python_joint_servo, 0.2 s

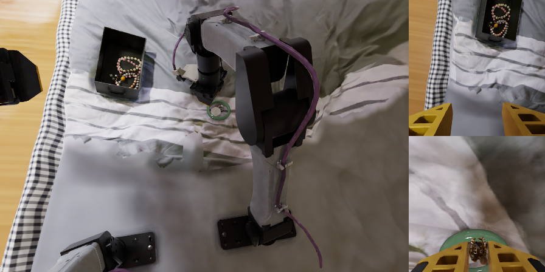R joints 11 129 99 -70 4 -39, 382 -114 22, -15 -10 -98, 77 -63 -6, 11. L joints 12 77 100 -84 7 11, 277 218 318, 50 -1 -87, -1 -100 1, 39. Camera 72 -4 591, 32 -12 -94, -15 -99 8
right.servo_j([0.200, 2.245, 1.732, -1.226, 0.066, -0.686])
right.gripper.move(0.011)
left.servo_j([0.206, 1.350, 1.750, -1.464, 0.117, 0.188])
left.gripper.move(0.039)

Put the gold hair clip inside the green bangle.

right.servo_j([0.119, 2.107, 1.690, -1.354, 0.104, -0.995])
right.gripper.move(0.000)
left.gripper.move(0.038)
